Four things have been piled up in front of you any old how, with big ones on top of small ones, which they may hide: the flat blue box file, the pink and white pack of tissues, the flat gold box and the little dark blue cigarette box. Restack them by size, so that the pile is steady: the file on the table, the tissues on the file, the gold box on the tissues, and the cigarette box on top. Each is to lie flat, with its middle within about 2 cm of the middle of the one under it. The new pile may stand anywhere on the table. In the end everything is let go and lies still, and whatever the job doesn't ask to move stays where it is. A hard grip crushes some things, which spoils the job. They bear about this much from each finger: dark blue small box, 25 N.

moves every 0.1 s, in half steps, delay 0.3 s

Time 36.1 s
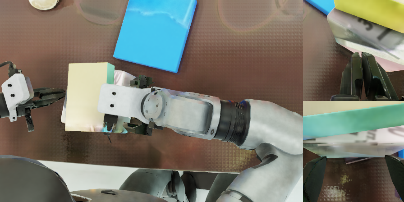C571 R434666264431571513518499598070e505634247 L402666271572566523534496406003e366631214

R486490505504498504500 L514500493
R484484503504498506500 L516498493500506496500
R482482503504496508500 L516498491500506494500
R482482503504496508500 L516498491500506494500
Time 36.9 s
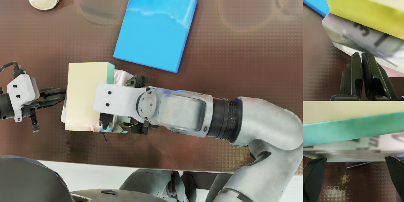C571 R432667265432572513519500598070e503635249 L404666271572566524534497406003e366631214

R484448503506498508500 L512462493500506496500
R484464503506498508500 L512478493500506496500
R484476503504498508500 L512490491500506496500
R484480503504498508500 L512492493502506496500
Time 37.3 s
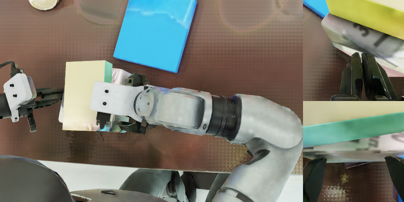C571 R432664265432572514519499598070e502634249 L404663271571566524534497406003e366630214

R484480503504498508500 L512494493502506496500
R484480503504498508500 L512494493500506496500
R484482503504498508500 L512494493500506496500
R484482503504498508500 L510496494500506496500
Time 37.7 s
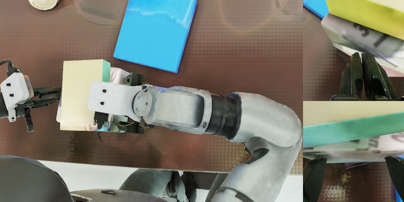C571 R432662265432572514519499598070e502633250 L404662271572566524534496406003e366629214

R486484503504498508500 L510496494500506496500
R486484503504498508500 L510496494500506496500
R490484510504498508500 L516496503500506496500
R497484520504496508500 L525496513500506496500
R501486526502496508500 L529498519500506496500
R501488526502496508500 L529502519498504496500
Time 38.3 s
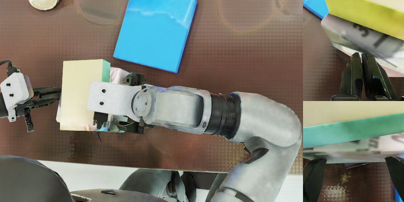C571 R432662265432572514519499598070e502633250 L404661271572566523534496406003e366629215

R501488526502496508500 L529502519498504494500
R501486528504496508500 L529502519498504494500
R501486528504496508500 L529502519498504494500
R499486526504496508500 L529502517498504496500
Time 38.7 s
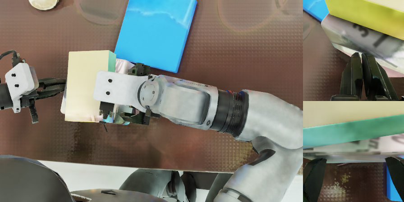C571 R435662270432572514519499598070e505630250 L408661277572565524533498406003e366629221

R493486518504496508500 L522502507496504496500
R495484518504496506500 L522502509496506496500
R497482522506494506500 L527500513498506494500
R499482526506494508500 L531500519500506494500
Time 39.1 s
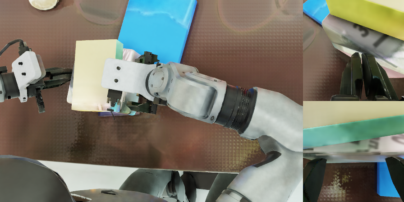C571 R438663274432572514520500598070e507628249 L411661281572565524534497406003e367630226

R499486528504494508500 L531502517498506494500
R499484528506494508500 L531502519500506496500
R499482528506494508500 L533502519500506496500
R499482528506496506500 L535500518500506496500
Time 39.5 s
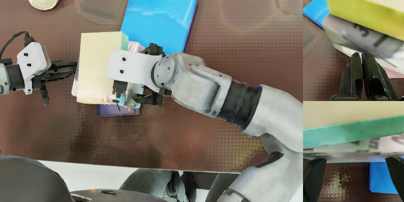C571 R441663278432572514520500598070e508627249 L414662285572565523534497406003e368631230

R499482530506496508500 L533500521498508496500
R495482522506494508500 L529500511498508496500
R493480520506494508500 L529500511498508494500
R495480524506494506500 L533498513500508494500
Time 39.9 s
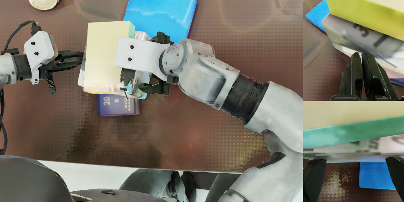C571 R444663283432572515521500598070e509626249 L417662290572565524534497406003e370632235

R497478528508494508500 L535496518500508496500
R499478528508494508500 L537496518500508496500
R499478528506494508500 L537496518500508496500
R497478528506492506500 L539496518500508496500
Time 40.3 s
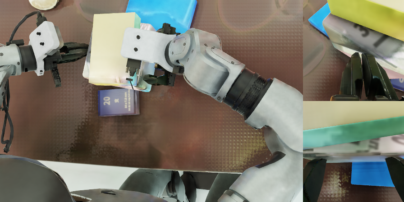C571 R447663287432572514521500598070e509625249 L419662294572565524534496406003e373633240

R497476530506492506500 L539496520500508496500
R497478530508494506500 L539496518500508496500
R491478522506494508500 L533498511500510496500
R491480520506494508500 L533498511500510496500
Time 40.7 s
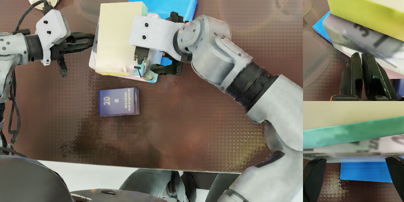C571 R450663292432572514521500598070e508624250 L423662299572565524534496406003e376634245

R491478524508492508500 L535496514502510496500
R493478526508492506500 L537496516502508496500
R491480524508494506500 L537496514502508496500
R489480521506494506500 L537496512502510496500
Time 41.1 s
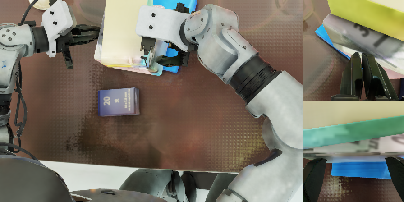C571 R453664295432572514522501598070e507624251 L425663302573565523534495406003e379634248

R489480521506494506500 L535494510502510496500
R489478519506492508500 L532494509502510496500
R487478517508492508500 L532494507502510496500
R487478515508494506500 L532492507502510498500
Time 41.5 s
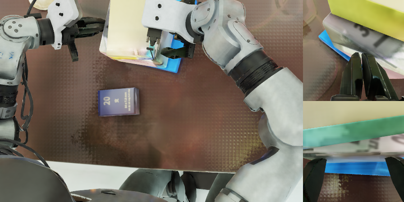C571 R455664298432572515522501598070e506624251 L427663305573565523534495406003e382634251

R485476513508494506500 L530492503504510498500
R482478511506494506500 L528492501504510498500
R482480511506492506500 L530494501504510496500
R483482513506494506500 L530494503502508496500
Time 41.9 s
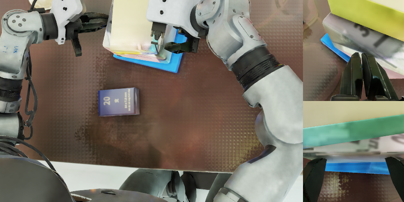C571 R456664300432572515522500598070e505624252 L429664308573565523534495406003e384634253

R483480513508494506500 L530494503502510496500
R482480511508494506500 L530492503504510496500
R480482507506494506500 L530494499504510496500
R478482505506492506500 L528494497504510498500
